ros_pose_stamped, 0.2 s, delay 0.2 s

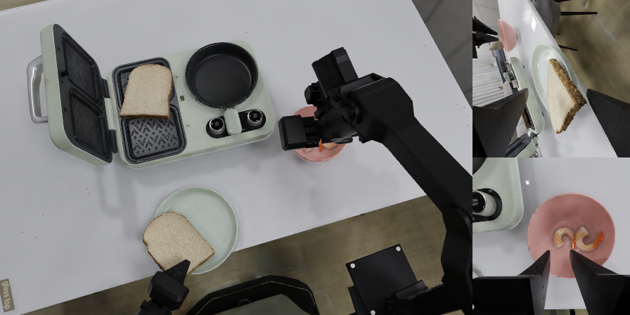R 375 -222 89, 21 8 -97, -7 -99 -10, 25. L 173 108 56, 64 -54 -55, -36 43 -83, 79. Camera 148 -2 766, 31 -7 -95, -23 -97 -1
right_pose: {position: {x: 0.3748, y: -0.2225, z: 0.0889}, orientation: {x: -0.993, y: 0.041, z: -0.106, w: 0.044}}
right_gripper: {position: 0.0254}
left_pose: {position: {x: 0.1726, y: 0.1080, z: 0.0557}, orientation: {x: -0.333, y: 0.816, z: -0.418, w: 0.221}}
left_gripper: {position: 0.0787}

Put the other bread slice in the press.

right_pose: {position: {x: 0.3749, y: -0.2225, z: 0.0890}, orientation: {x: -0.993, y: 0.041, z: -0.106, w: 0.044}}
right_gripper: {position: 0.0256}
left_pose: {position: {x: 0.1769, y: 0.1056, z: 0.0691}, orientation: {x: -0.323, y: 0.819, z: -0.416, w: 0.226}}
left_gripper: {position: 0.0645}
